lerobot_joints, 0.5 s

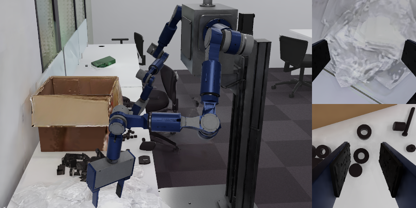R joints -70 58 22 -101 5 79 90, 394 -313 39, 39 -17 -90, -38 -92 0, 34. L joints -102 -54 104 -87 -49 80 50, 508 509 127, 15 -22 -96, -85 -53 -1, 86. Torso joints 646. Base. Camera 460 1603 867, -10 -93 -34, -99 11 0
{"right_j1.pos": -70.0, "right_j2.pos": 57.9, "right_j3.pos": 22.1, "right_j4.pos": -100.8, "right_j5.pos": 5.1, "right_j6.pos": 78.6, "right_j7.pos": 89.6, "right_grip.pos": 39, "left_j1.pos": -101.6, "left_j2.pos": -54.3, "left_j3.pos": 103.8, "left_j4.pos": -86.8, "left_j5.pos": -48.6, "left_j6.pos": 80.4, "left_j7.pos": 49.7, "left_grip.pos": 100, "t1.pos": 646.0, "forward.pos": 0.0, "left.pos": 0.0, "turn_left.pos": 0.0}

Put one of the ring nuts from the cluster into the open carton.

{"right_j1.pos": -70.3, "right_j2.pos": 58.7, "right_j3.pos": 22.7, "right_j4.pos": -96.4, "right_j5.pos": 4.7, "right_j6.pos": 74.9, "right_j7.pos": 88.9, "right_grip.pos": 39, "left_j1.pos": -101.6, "left_j2.pos": -54.3, "left_j3.pos": 103.8, "left_j4.pos": -86.8, "left_j5.pos": -48.6, "left_j6.pos": 80.4, "left_j7.pos": 49.7, "left_grip.pos": 100, "t1.pos": 646.0, "forward.pos": -0.1, "left.pos": 0.0, "turn_left.pos": 0.0}
